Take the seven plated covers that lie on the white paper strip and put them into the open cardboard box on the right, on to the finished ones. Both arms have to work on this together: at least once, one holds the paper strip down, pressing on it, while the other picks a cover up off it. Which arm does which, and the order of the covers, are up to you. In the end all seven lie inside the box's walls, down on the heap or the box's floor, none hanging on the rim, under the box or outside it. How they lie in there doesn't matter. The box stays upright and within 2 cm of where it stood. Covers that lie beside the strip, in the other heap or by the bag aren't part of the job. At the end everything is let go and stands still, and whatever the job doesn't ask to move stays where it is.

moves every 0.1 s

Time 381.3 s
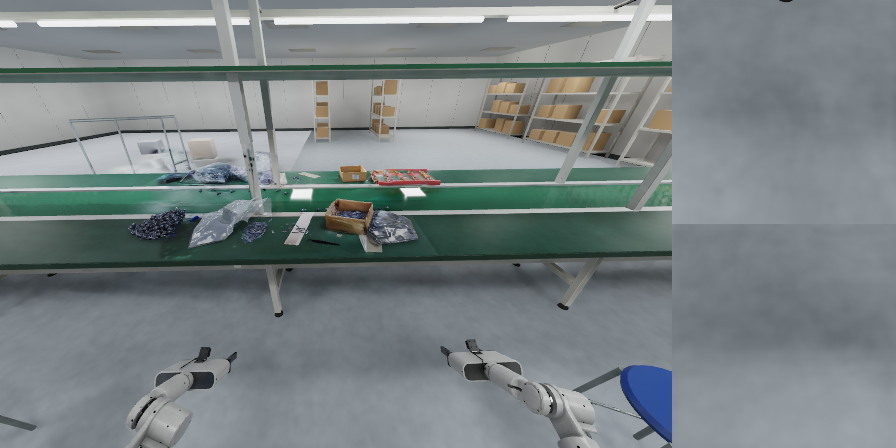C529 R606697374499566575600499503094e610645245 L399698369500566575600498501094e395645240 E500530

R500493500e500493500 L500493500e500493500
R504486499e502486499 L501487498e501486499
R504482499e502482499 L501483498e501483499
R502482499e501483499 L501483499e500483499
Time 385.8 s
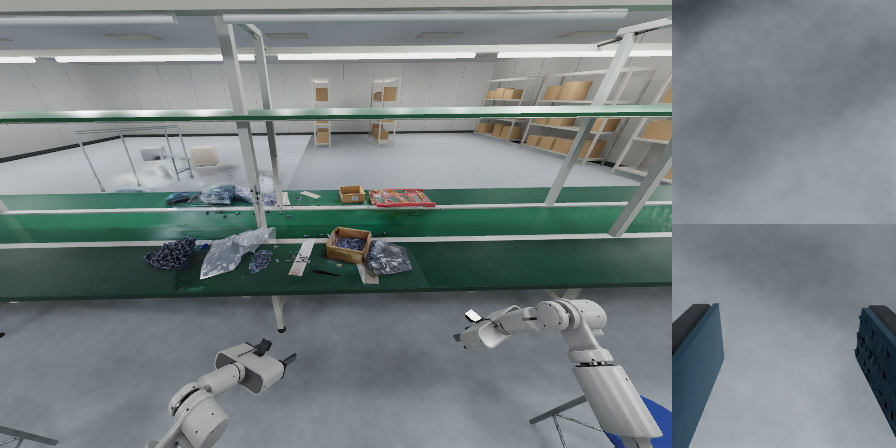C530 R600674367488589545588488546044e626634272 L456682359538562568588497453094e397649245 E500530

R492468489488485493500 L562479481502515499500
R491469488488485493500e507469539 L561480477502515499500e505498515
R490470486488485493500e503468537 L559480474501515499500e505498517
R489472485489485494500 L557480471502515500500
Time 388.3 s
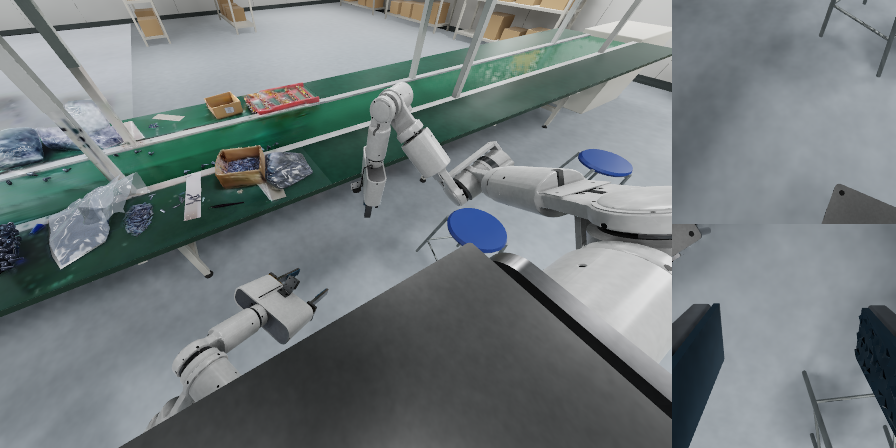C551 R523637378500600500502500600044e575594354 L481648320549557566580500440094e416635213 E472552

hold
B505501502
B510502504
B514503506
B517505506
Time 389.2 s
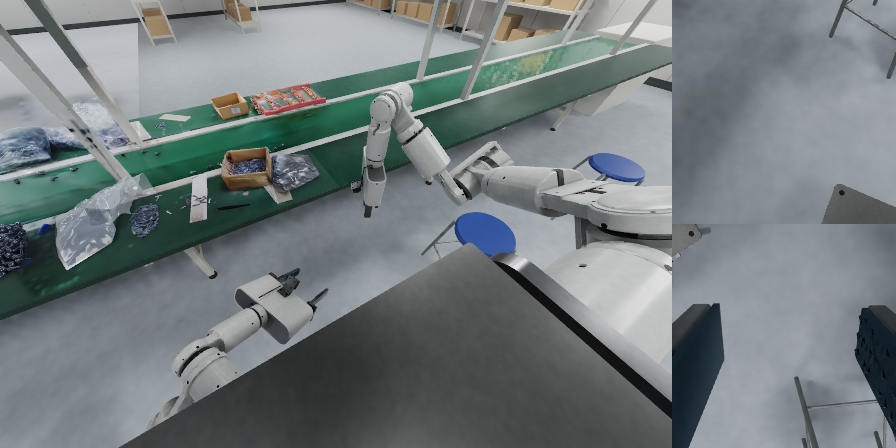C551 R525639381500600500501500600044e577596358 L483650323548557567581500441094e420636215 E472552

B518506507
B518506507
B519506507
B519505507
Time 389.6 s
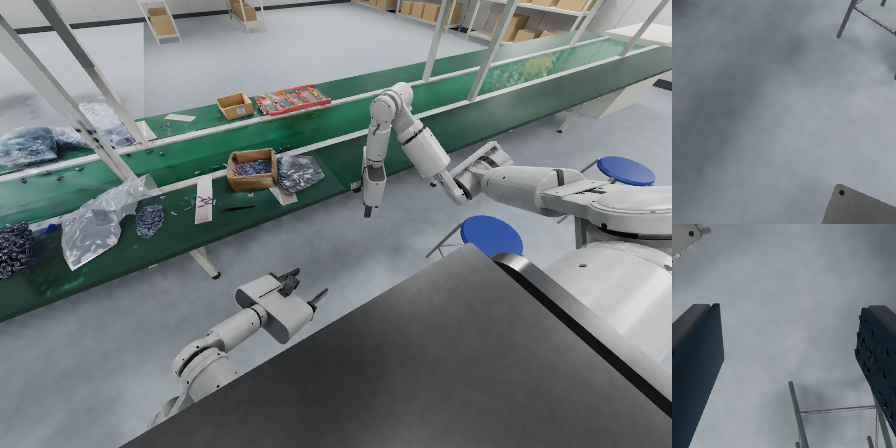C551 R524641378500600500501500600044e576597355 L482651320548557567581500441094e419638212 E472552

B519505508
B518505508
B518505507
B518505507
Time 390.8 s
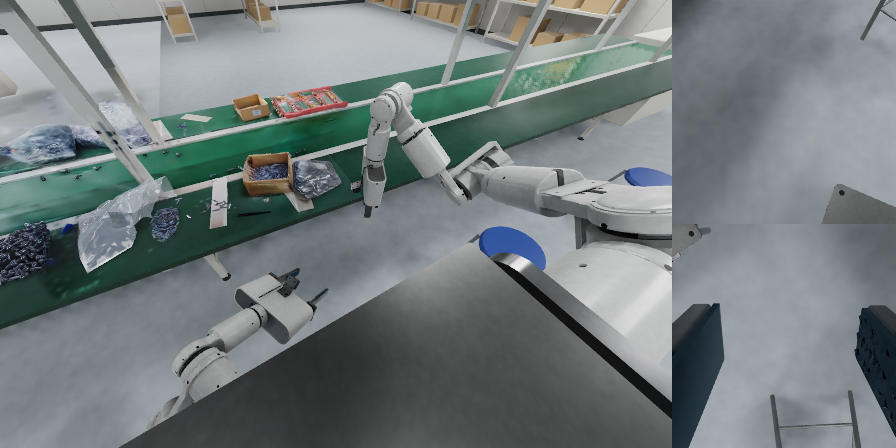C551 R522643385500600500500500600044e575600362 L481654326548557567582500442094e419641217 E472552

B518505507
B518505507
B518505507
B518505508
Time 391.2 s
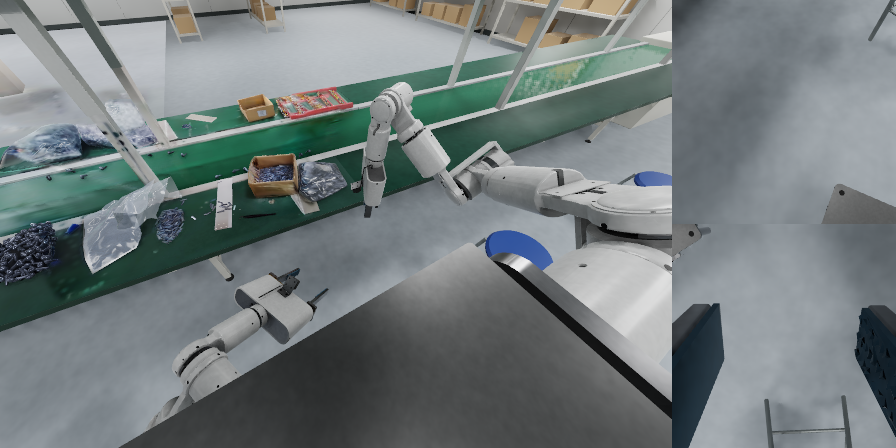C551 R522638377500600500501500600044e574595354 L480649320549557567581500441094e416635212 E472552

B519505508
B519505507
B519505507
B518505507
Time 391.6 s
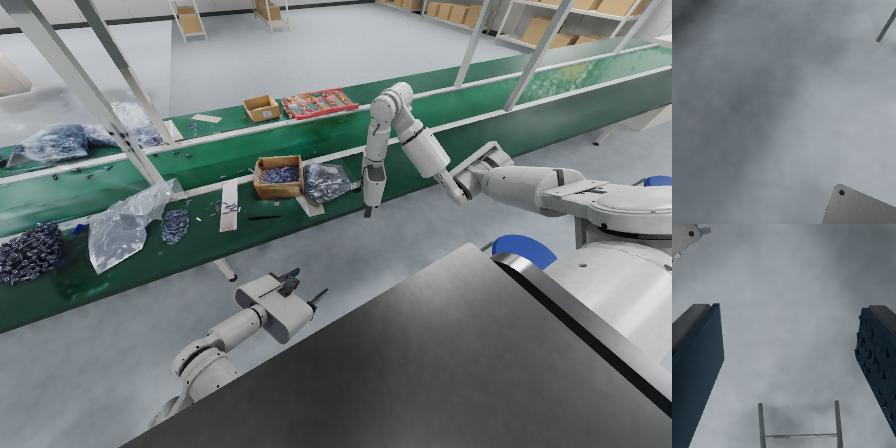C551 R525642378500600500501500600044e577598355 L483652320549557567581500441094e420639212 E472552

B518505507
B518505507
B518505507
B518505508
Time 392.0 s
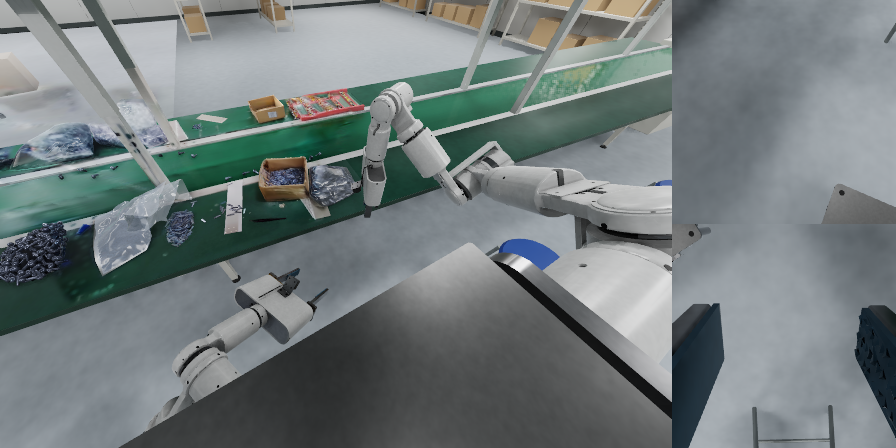C551 R527639383500600500502500600044e578595360 L484649326550557566580500440094e419636219 E472552

B518505508
B518505507
B518506507
B518506507
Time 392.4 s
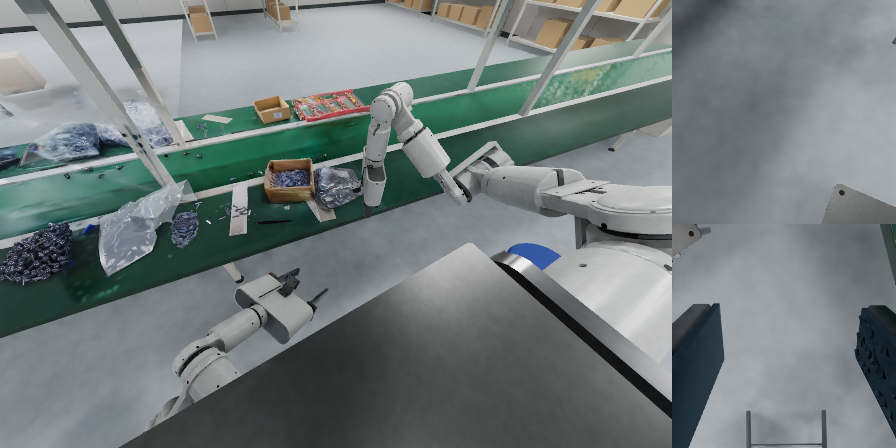C551 R523641379500600500501500600044e575597356 L481651321549557567581500441094e417638213 E472552

B518505507
B518505507
B519505507
B519505507
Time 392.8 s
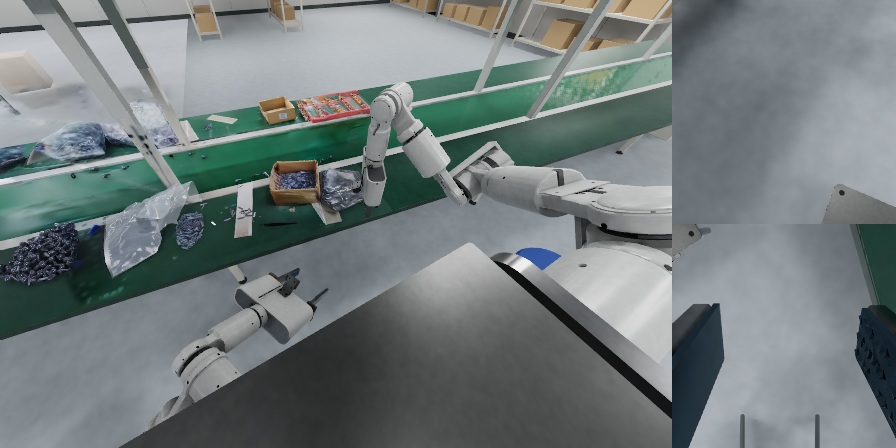C551 R520644374500600500500500600044e572601352 L478655316548557567581500442094e415642208 E472552

B519505508
B518505508
B518505507
B518505507
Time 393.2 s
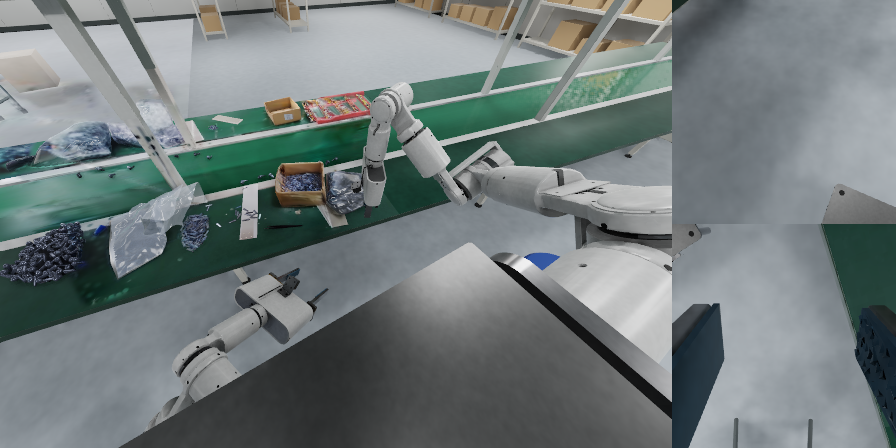C551 R523639376500600500500500600044e575596354 L482650318548557567581500442094e419637210 E472552

B518505507
B518505507
B518505507
B518505507
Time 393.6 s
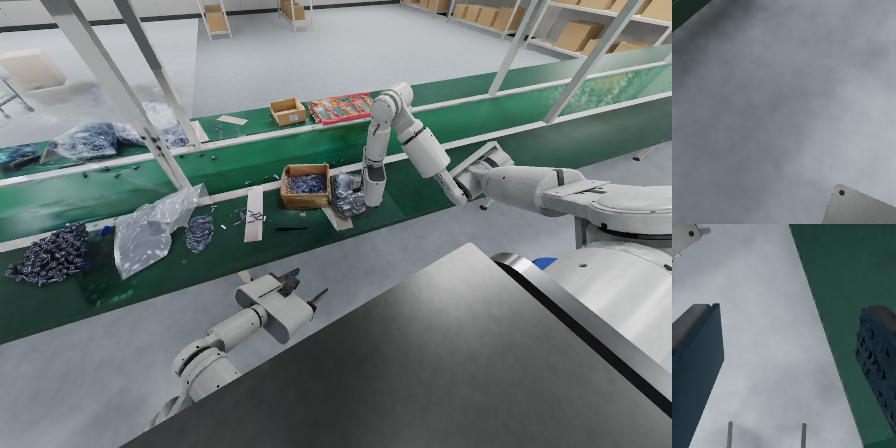C551 R525640378500600500501500600044e577597355 L483651320549557566581500441094e419638212 E472552

B518505508
B518505508
B519505507
B519505507
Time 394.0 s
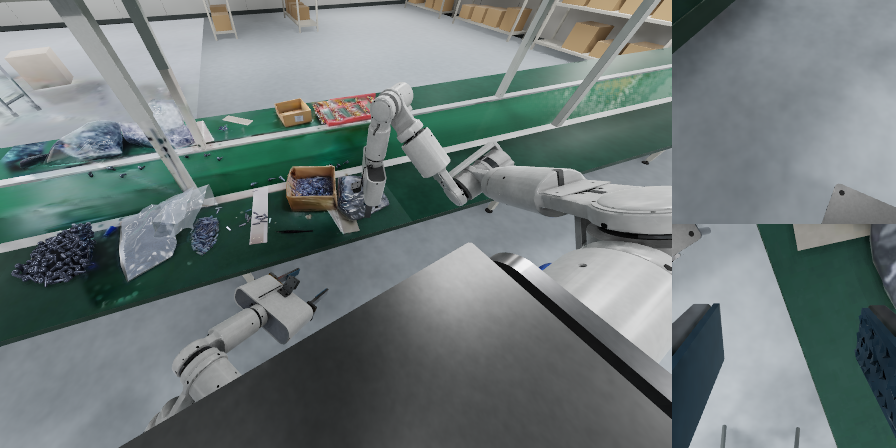C551 R522643378500600500501500600044e574600355 L479654320549557567581500441094e416641212 E472552

B519505507
B518505507
B518506507
B518505507
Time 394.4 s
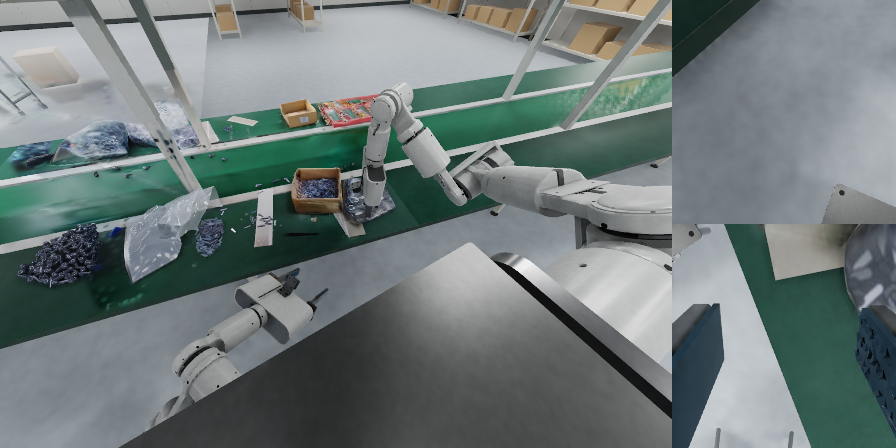C551 R522640379500600500501500600044e573596356 L479650321549557567581500441094e416637213 E472552

B518505508
B518505508
B518505507
B518505507
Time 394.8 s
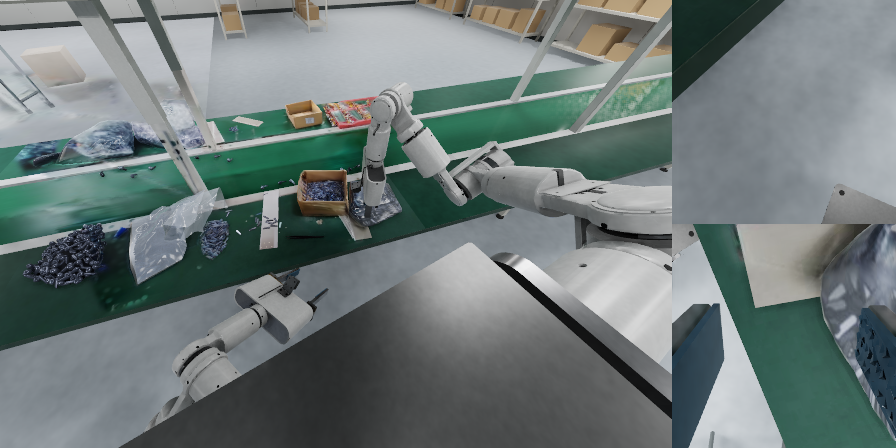C551 R522640379500600500501500600044e574596356 L480650321548557567581500441094e417637213 E472552

B519505507
B519505507
B519505507
B518505508
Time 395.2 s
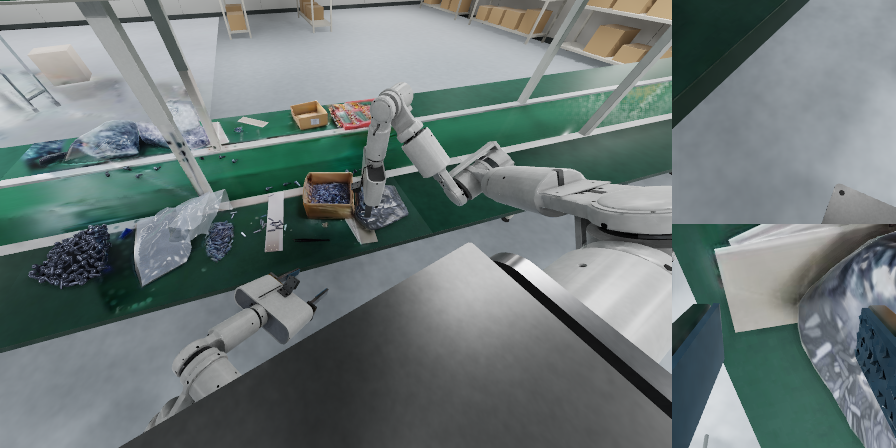C551 R525638379500600500500500600044e577594356 L483648321548557567581500442094e420635212 E472552

B518505508
B518505507
B518505507
B518505507
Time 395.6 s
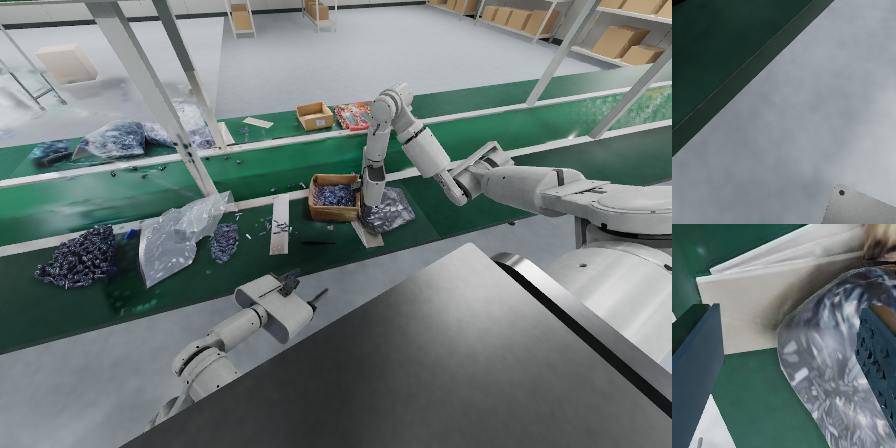C551 R524642379500600500501500600044e576598356 L482652321549557567581500441094e419639212 E472552

B518505507
B518505507
B519505507
B519505507
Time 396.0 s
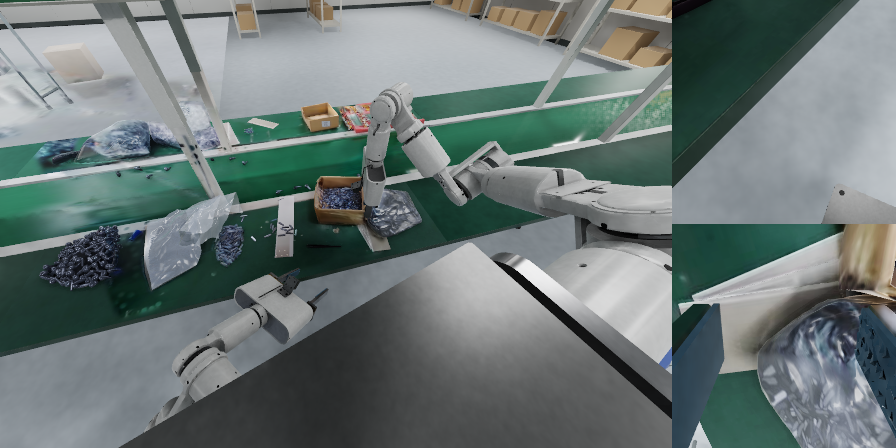C551 R520643375500600500501500600044e572599352 L478653317549557567581500441094e415640209 E472552

B519505507
B518505508
B518505508
B518505507
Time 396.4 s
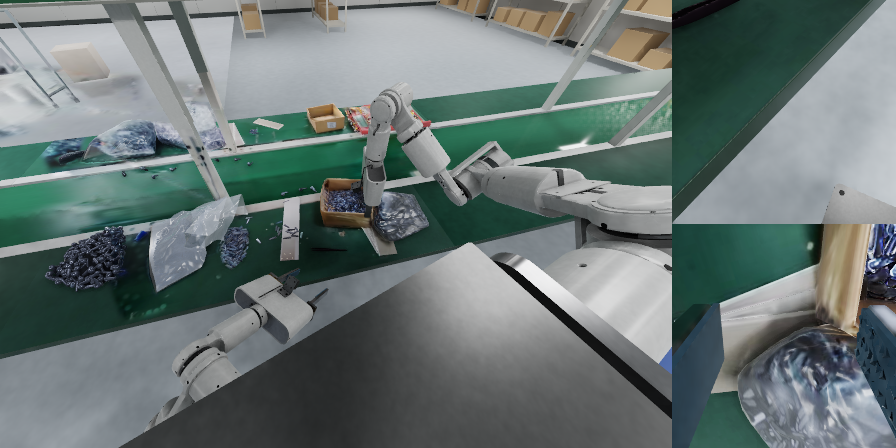C552 R525641379500600500500500600044e577597356 L483651321548557567581500442094e421638212 E472552

B518505507
B519505507
B519505507
B519505508
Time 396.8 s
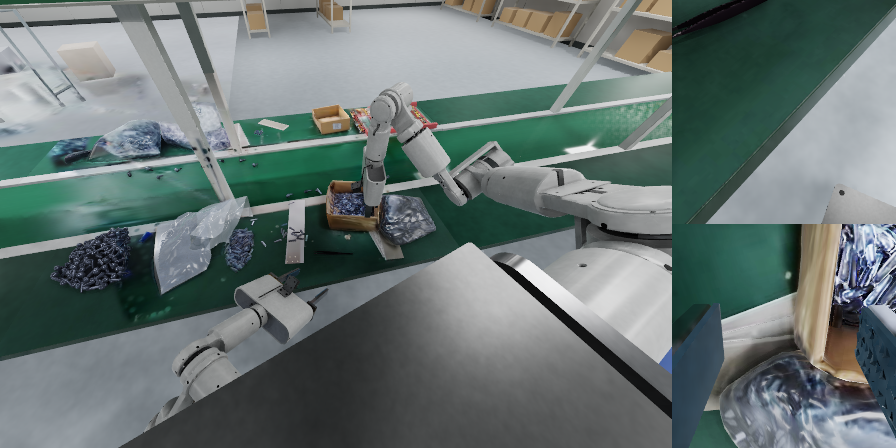C551 R525640380500600500500500600044e577597357 L483651322548557567581500442094e420638213 E472552

B518505507
B518505507
B518505507
B518505507
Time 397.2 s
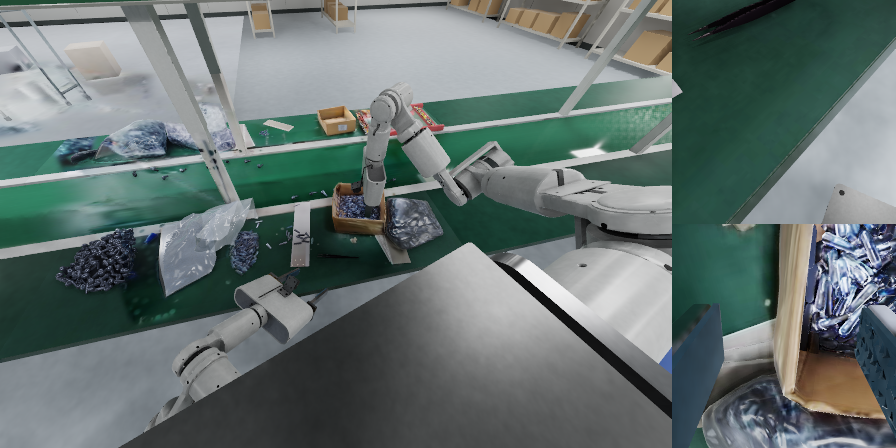C551 R522638379500600500500500600044e574595357 L481649321548557567581500442094e418636212 E472552

B518505508
B518505507
B518505507
B519505507
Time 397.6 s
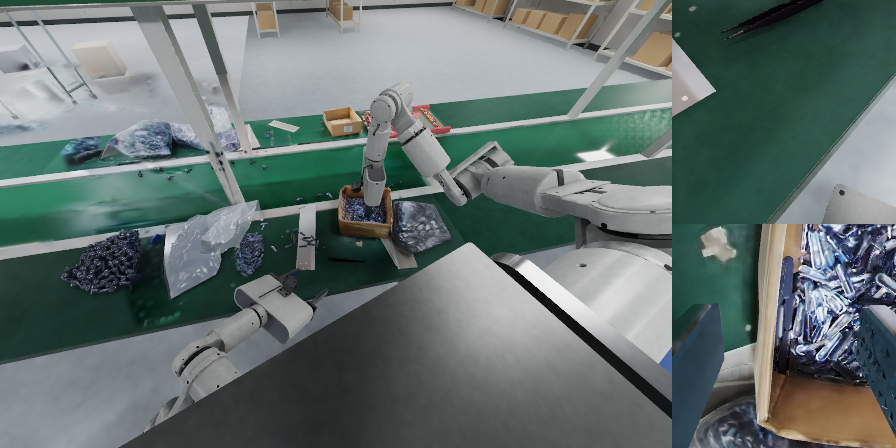C552 R523645377500600500499500600044e576601355 L482655318547557568582500443094e421642209 E472552

B519505507
B519505507
B518505508
B518505508
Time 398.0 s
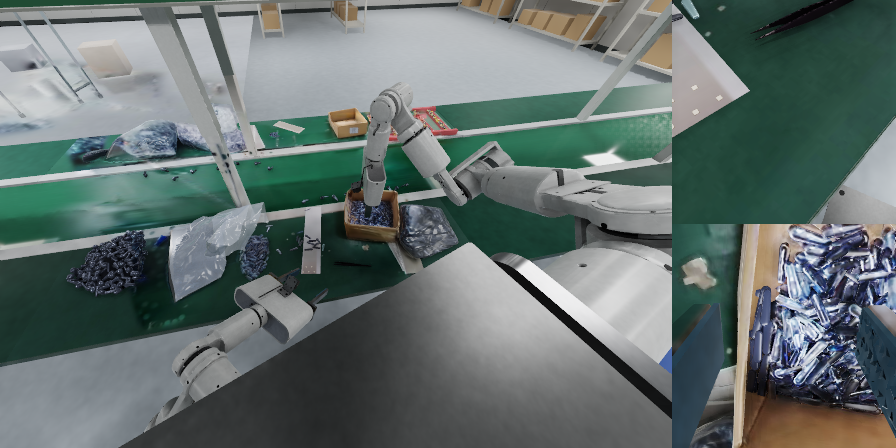C551 R526640378500600500501500600044e578596355 L484650320549557567581500441094e420637212 E472552

B518505507
B518505507
B519505507
B514504505
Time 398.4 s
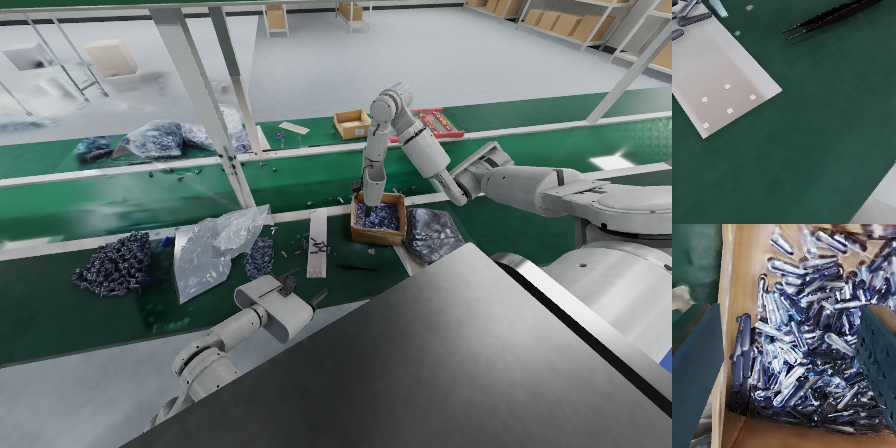C551 R522642377500600500502500600044e574599353 L480653319549557566580500441094e416640211 E472552

B509502503
hold
hold
hold
hold
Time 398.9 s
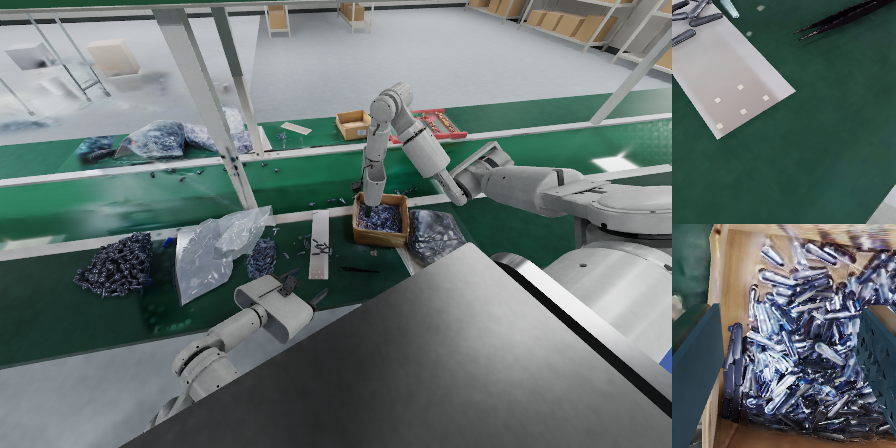C552 R521641375500600500502500600044e572598352 L479652317549557566580500441094e414638210 E472552

R494501497499499500500 L501502505501500500460
R487501494 L502505510501500500460
R472502488500498500500 L505510519502500499460
R460504482 L507513527503499498460
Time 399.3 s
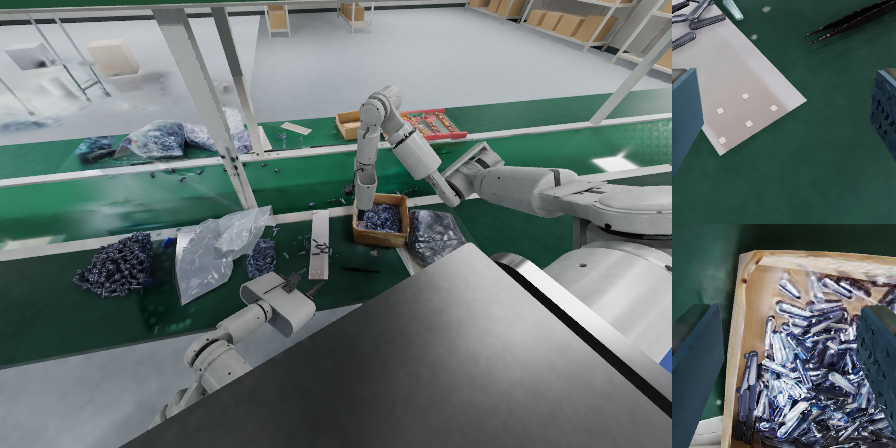C552 R513642371500600499500501600044e566598350 L480656323549555567581500441050e415638211 E472552

R452505479500497500500e465494494 L505517526504499497460
R448505477500496500500e462491492 L505520522504500497460
R451512477500497500500 L503521515503500498470
R453520477500497500500 L502519509502500498483
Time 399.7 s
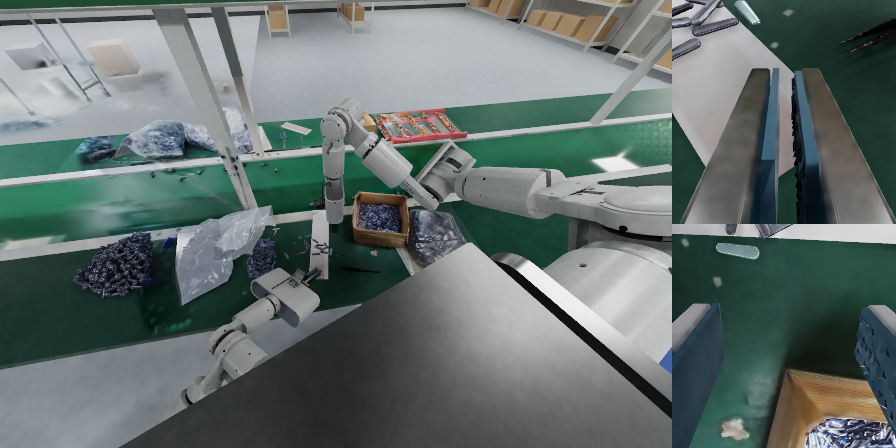C552 R492647362500600499496501600044e551596346 L482665331551549570581500441002e415637213 E472552

R460527479500497500500 L501517505502500499500
R468533481500497500500 L500514502
R478531486 L500509501501500499500
R487527491500499500500 L500506500
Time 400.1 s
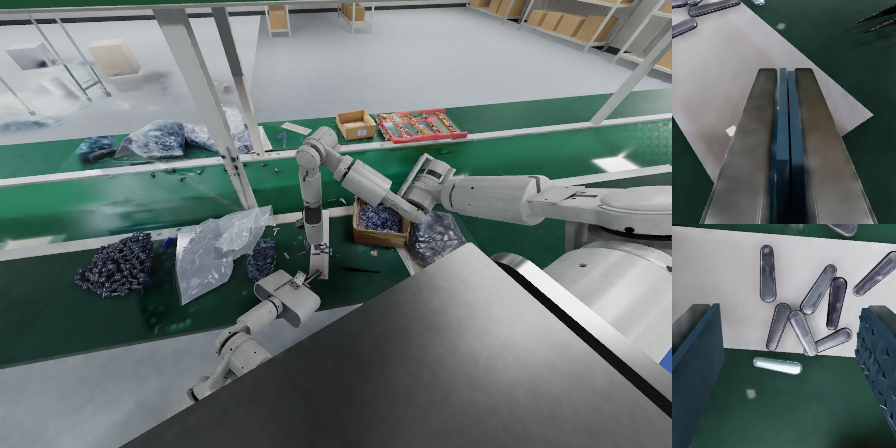C552 R479660355500600500493500600044e542600339 L482669333552547571581501441000e414638212 E472552

R492519494 L500505500
R496512497 L500504500
R498505498 L500503500
L500503500
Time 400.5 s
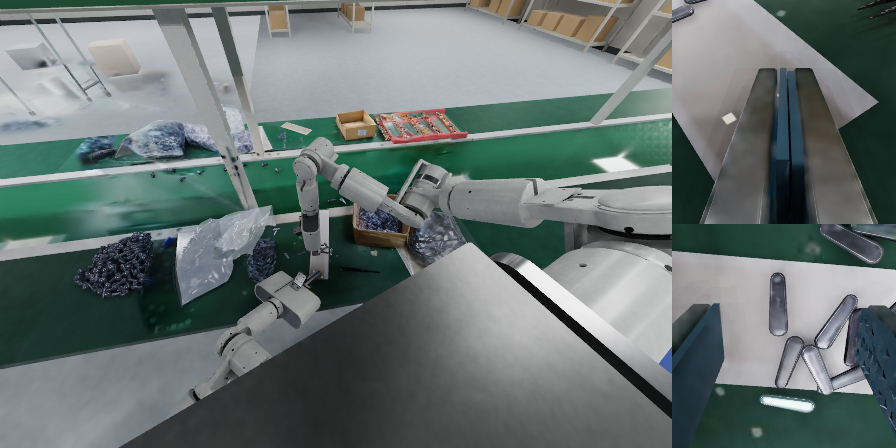C552 R478664353500600499492501600044e541601337 L482671333552547572581501441000e414638212 E472552

L500503500
hold
hold
hold
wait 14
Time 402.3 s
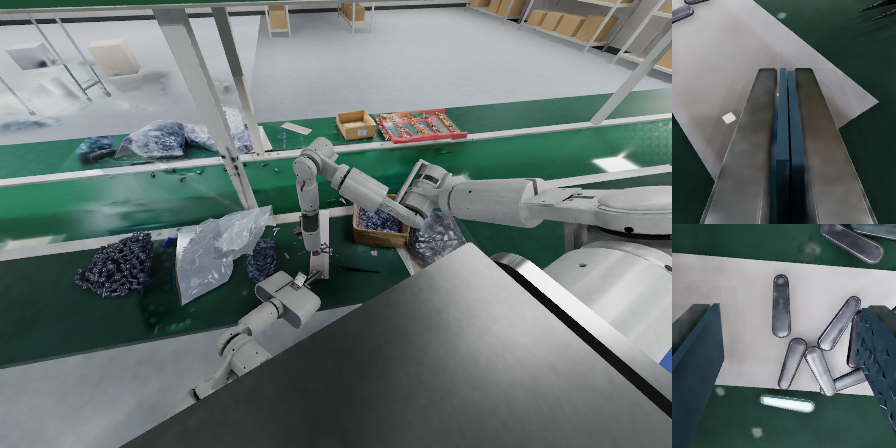C552 R478664353500600499492501600044e541601337 L482671333552546572581501441000e414638212 E472552

R498504499500499500475
R497507498500498500475
R497510498500499500485
R497513498500499500495
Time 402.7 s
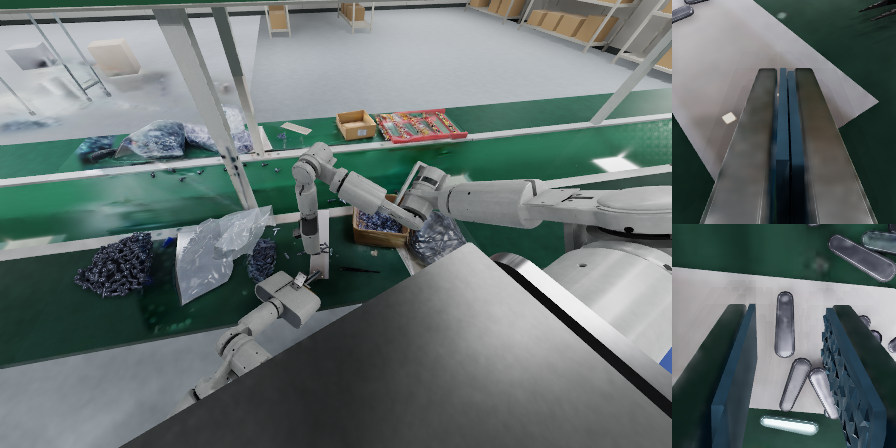C552 R476668353500600500490500600021e541602336 L482671333552546572581501441000e414638212 E472552

R498512499
R500511500
R500508500
R500504500
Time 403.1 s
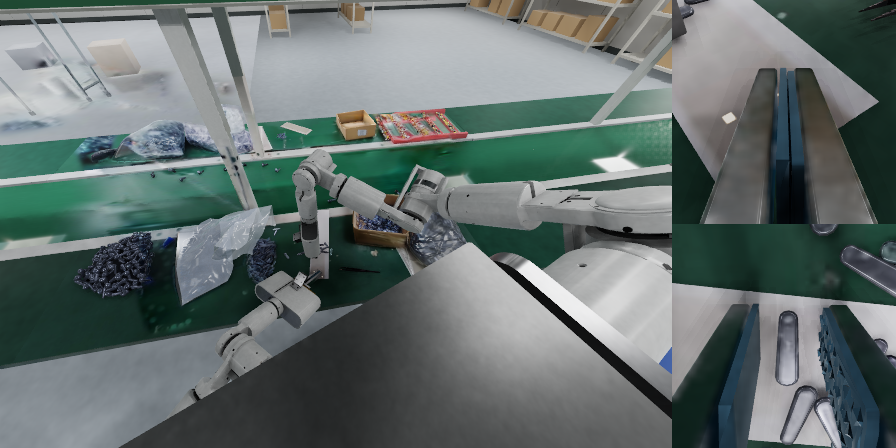C552 R476672353500600500490500599019e541604335 L482671333552546572581501441000e414638212 E472552

hold
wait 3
R500501500
hold
R500501499
